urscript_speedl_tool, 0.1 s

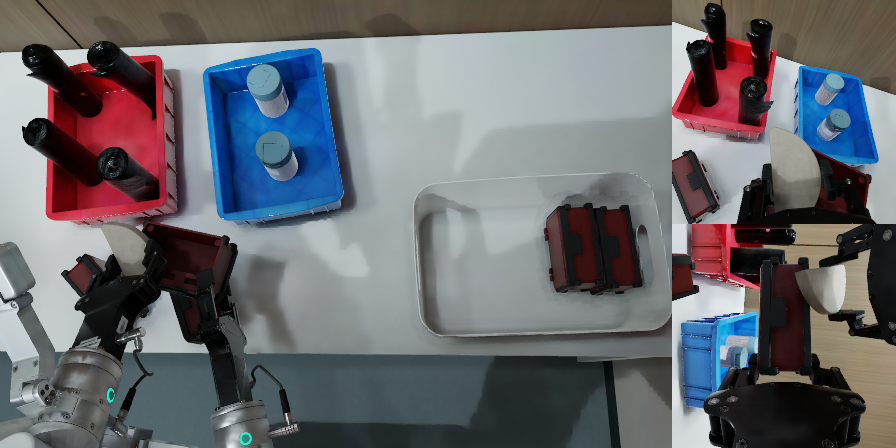R -201 665 97, -27 12 96, -8 -99 11, 46. L -281 617 122, -4 58 81, 93 -27 24, 46. Camera 861, -9 96 25, 100 9 0

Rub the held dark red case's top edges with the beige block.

speedl(in_tool([0.000, 0.000, 0.000, 0.00, 0.00, 0.00]), a=5) # right
rq_move(254) # right
speedl(in_tool([0.047, -0.111, 0.039, 0.13, 0.10, -0.01]), a=5) # left
rq_move(106) # left
